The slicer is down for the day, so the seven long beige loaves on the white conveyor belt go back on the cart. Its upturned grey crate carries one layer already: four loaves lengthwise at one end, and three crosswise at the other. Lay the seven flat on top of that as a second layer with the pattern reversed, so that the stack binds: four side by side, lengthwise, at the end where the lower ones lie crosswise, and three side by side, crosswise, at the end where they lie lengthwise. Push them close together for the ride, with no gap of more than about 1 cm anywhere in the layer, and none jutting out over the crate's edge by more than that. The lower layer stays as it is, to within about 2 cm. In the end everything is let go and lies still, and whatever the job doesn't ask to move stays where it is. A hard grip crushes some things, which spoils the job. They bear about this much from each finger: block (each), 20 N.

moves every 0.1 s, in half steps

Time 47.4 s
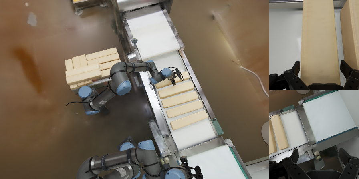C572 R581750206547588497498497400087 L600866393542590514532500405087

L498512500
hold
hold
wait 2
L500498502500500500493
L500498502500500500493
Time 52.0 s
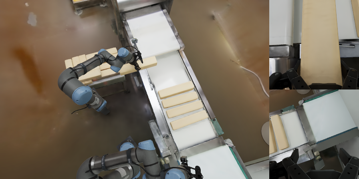C572 R581750206547588497498497400087 L506822411542590511530498405081

L342502530500502502500
L344502531
L344502531
L344504531
L344502533
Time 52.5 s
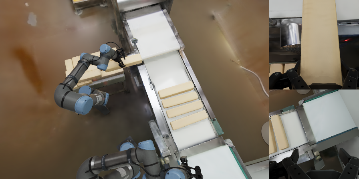C572 R581750206547588497498497400087 L471822418542590511529498404081

L344502533
L344502533
L344504533
L344504533
L344502533
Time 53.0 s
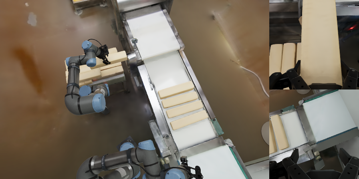C572 R581750206547588497498497400087 L436822425542590511529498404081

L344500535
L344500535
L344502535
L343500537
L345504537
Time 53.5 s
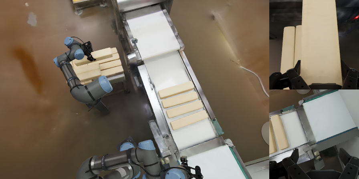C572 R581750206547588497498497400087 L401822433542590511529498404081

L345508537
L350526536
L350540536
L366574534
L376594531
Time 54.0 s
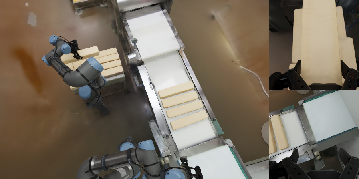C572 R581750206547588497498497400087 L369830441541590511529498404081

L412626522
L434642513
L469652506
L482650501
L498624498
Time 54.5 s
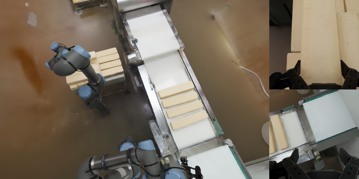C572 R581750206547588497498497400087 L357861444541590511529498404081

L500602498
L502568498
L502552498
L503536496
L503534496
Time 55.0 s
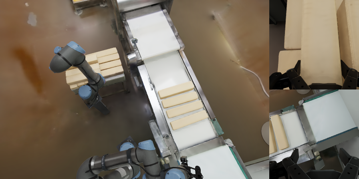C572 R581750206547588497498497400087 L357874444541590511529498404081

L503522496
L502512498
L502504498
L502504498
L502504498
L502504498
hold
